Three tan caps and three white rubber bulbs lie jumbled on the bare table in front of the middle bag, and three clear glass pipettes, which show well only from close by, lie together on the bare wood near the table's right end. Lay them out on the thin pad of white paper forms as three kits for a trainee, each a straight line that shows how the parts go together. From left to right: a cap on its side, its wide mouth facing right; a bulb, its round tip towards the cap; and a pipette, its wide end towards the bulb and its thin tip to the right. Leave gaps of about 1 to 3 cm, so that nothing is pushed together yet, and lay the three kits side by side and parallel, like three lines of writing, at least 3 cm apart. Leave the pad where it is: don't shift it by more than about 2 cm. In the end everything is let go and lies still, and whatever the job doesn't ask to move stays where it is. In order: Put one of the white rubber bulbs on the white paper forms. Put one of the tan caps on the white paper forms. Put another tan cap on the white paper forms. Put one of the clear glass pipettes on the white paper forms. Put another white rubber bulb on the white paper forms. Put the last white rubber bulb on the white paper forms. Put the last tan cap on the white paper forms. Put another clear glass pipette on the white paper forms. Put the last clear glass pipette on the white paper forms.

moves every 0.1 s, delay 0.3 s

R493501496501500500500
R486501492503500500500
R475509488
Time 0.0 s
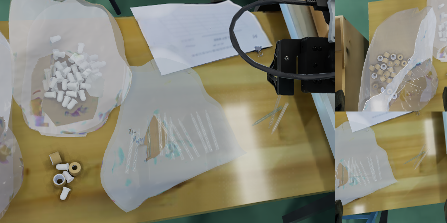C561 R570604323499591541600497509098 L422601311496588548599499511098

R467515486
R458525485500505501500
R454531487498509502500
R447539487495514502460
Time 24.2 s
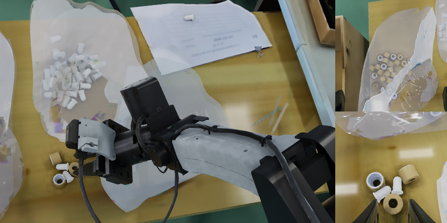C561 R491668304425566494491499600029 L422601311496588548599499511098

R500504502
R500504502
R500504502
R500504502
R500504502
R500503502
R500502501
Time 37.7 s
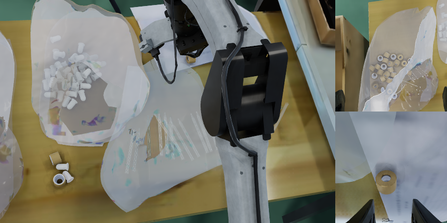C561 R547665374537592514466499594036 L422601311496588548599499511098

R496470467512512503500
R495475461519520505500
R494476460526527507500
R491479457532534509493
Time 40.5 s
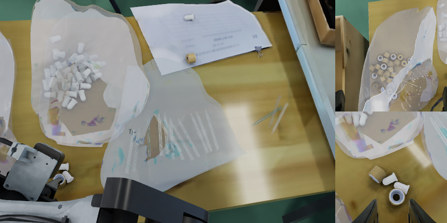C561 R481663297532569564591496459030 L422601311496588548599499511098

R505498504504500499500
R506498504503500498500
R507498504503500498500
R507498504503500497500
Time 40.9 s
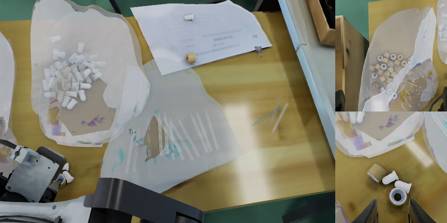C561 R481665297532569565590498457030 L422601311496588548599499511098

R507498504503500497500
R507498504503500497500
R507498504503500497500
R507498504503500497500
R506498503502500497500
R506499503502500497500
R506499502501500497500
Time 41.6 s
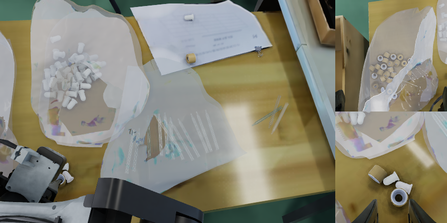C561 R480665298532568566590499457030 L422601311496588548599499511098

R506499502501500497500
R506498502
R506498502
R506498502
R506498502
R506498502
R506498502
R506499502
R504499502
R502499501
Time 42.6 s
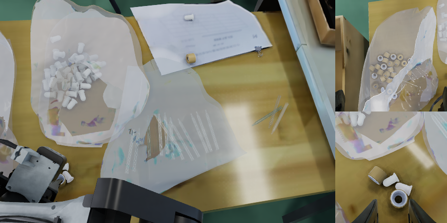C561 R481665298532568566590499457030 L422601311496588548599499511098

hold
hold
R502503503
R503507506
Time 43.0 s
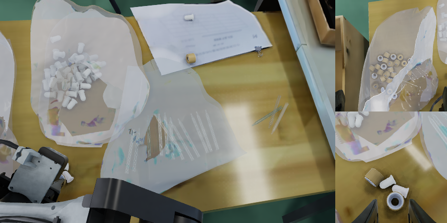C561 R482665298533567567590497457030 L422601311496588548599499511098

R502509506
R499509508
R497508508500500501500
R497507506
R495506501
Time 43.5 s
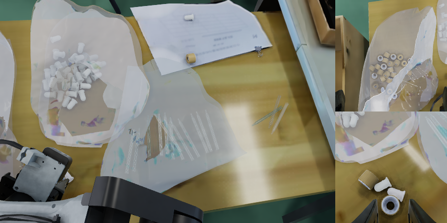C561 R484667299535566566590496457030 L422601311496588548599499511098

R493503498500498502500
R492502497500498503500
R493501498500499503500
R493501498
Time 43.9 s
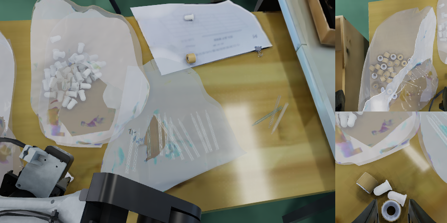C561 R484668300536566566590496456030 L422601311496588548599499511098

R494501498
R494501498
R494501498
R494501498
R494501498
R494501498
R496500499
R497500500
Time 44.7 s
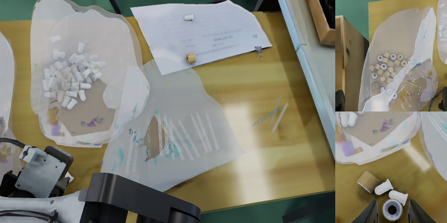C561 R484668300535566566590496456030 L422601311496588548599499511098

R498500500
hold
hold
hold
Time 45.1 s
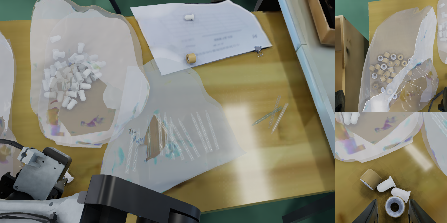C561 R483669299534566567590498457030 L422601311496588548599499511098

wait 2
R500504503
R502508506499500499500
R503511508
R505513507
R506514506
R506513506
R503511502
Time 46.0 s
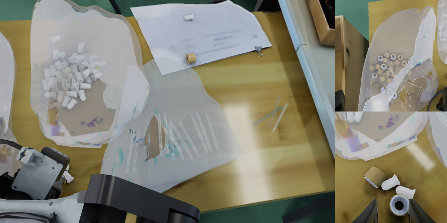C561 R482670300532567567591499458030 L422601311496588548599499511098

R501511498500501500500
R501511497
R501511498
R502511498
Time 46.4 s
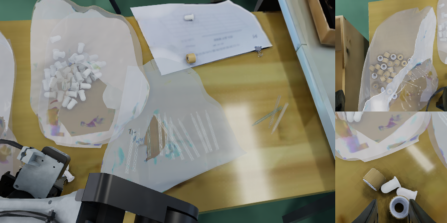C561 R482671301532566568591498459030 L422601311496588548599499511098

R502511498
R502511498498502501500
R502511498498502501500
R502511498498502501500
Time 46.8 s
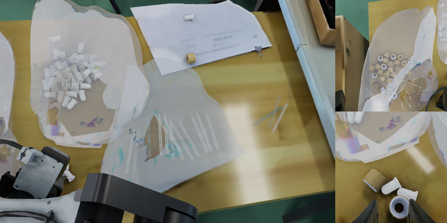C561 R482671301533565569591498459030 L422601311496588548599499511098

R502511498498502501500
R502511498498502501500
R502511498498502501500
R502510498498502501500
R502510498498502501500
R501496502498503502500
R500482506498503503500
R501484502497503502500
R502486496496502502500
R504488493497501501500
R505489492
R506489493
R504491495
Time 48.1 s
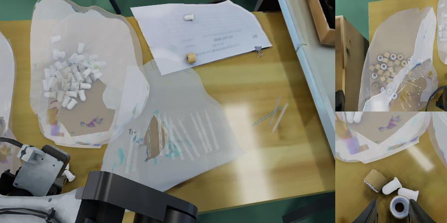C561 R482671301533566567591498458030 L422601311496588548599499511098

R502494497499501500500
R501496499500500501500
R501495499
R500495498
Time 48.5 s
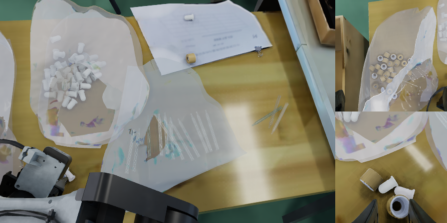C561 R483671300533566567590497457030 L422601311496588548599499511098

R500495499
R500495499
R500495499
R500495499
R500495499
R500495499
R500495499
R500495499
R500496499
R500496499
R500496499
R499496500
R499496500
R499496500
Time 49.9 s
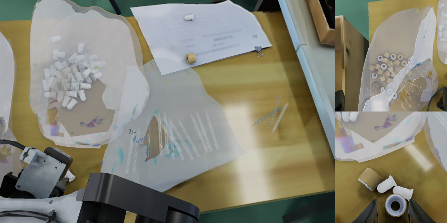C561 R483671300534566567590497457030 L422601311496588548599499511098

R499496500
R499496500
R499496500
R499496500
R500497500
R500498501
hold
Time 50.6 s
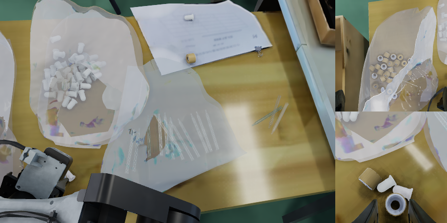C561 R483670300533567567590498457030 L422601311496588548599499511098

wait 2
R502503503500501499500
R504507506
R505509507
R506511508
R505511508500501498500
R503509508
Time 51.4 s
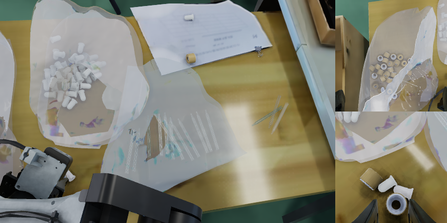C561 R483670300533567567590498457030 L422601311496588548599499511098

R500507504
R498507500500499498500
R498507499
R499507500
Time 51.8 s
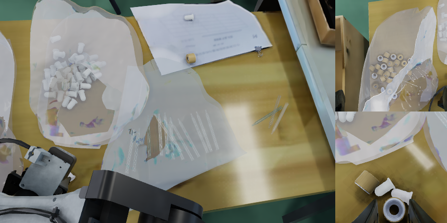C561 R484672301533567566590499456030 L422601311496588548599499511098

R499507501
R499507501
R499507501
R499507501
R499507501
R499507501
R499506501
R499503501
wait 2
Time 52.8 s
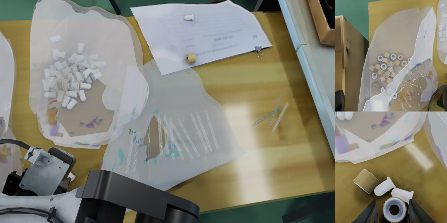C561 R484673301534567566590498456030 L422601311496588548599499511098

hold
hold
R500500500500499500485
R500500500500499500485
R500500500500499500492
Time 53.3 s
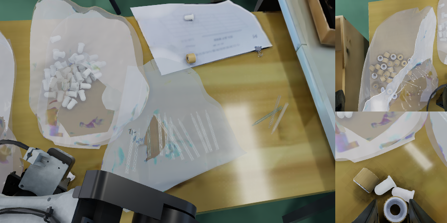C561 R484673301534567566590498456030 L422601311496588548599499511098

R501500500500500500495
R501500500500500501495
R501500500501500501495
R498486497500500502505
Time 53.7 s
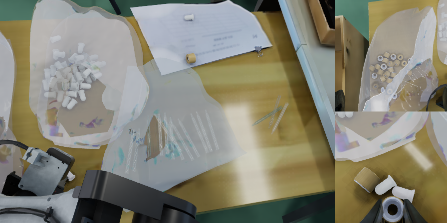C561 R483673301534567566590497457020 L422601311496588548599499511098

R495472494499501504500
R496460492499501504500
R500452491499501504500
R516456498498502504500
R529464505498503504500
R543473513497504508500
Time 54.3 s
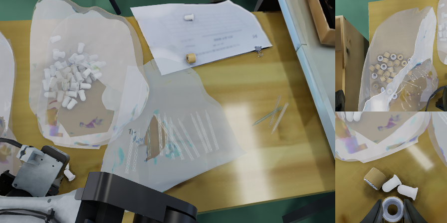C561 R481669300533567567591498458020 L422601311496588548599499511098

R550480518497504511500
R553485524497504519500
R550487528497503525500
R545491532497503527500
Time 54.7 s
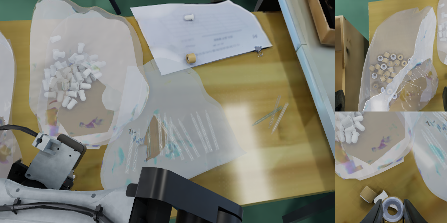C561 R490659302531569566590502456020 L422601311496588548599499511098

R537493536498502528500
R527495539498500527500
R522497540498498526500
R515493546499497526500
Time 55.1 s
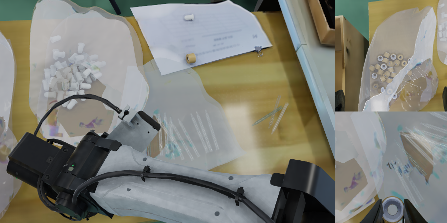C561 R511655312523576561583517447020 L422601311496588548599499511098

R510489550501496526500
R509492557500496527500
R509496562499497527500
R509497571496498530500
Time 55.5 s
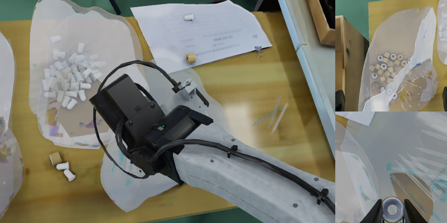C561 R525655326511582555573531439020 L422601311496588548599499511098

R507496576495499532500
R506492582496500535500
R504490583496502536500
R501491577495501534500
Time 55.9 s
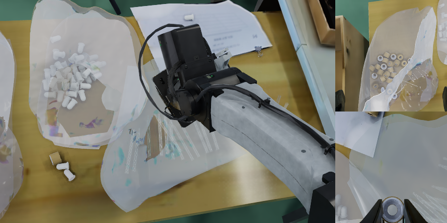C561 R535657345497588548560540431020 L422601311496588548599499511098

R500493569493502532500
R499494558492502530500
R499496551491503528500
R497499542492502523500
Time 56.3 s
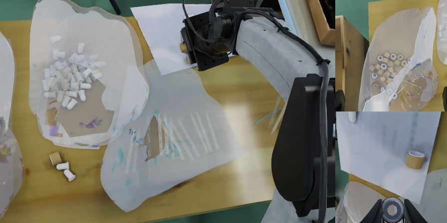C561 R541658375475587543541550424020 L422601311496588548599499511098

R495502537493502519500
R485506527494500514500
R478508522496498511500
R479509514497498508500
